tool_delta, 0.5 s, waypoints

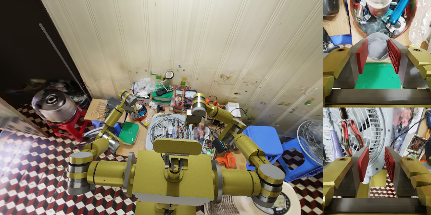R 202 1083 549, 1 100 0, 100 -1 -7, 25. L -227 1222 748, 4 98 18, 98 0 -21, 30. Camera 1352, 0 83 55, 100 0 0

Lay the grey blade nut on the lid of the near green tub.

R500500500500500500499 L405506510502501487494
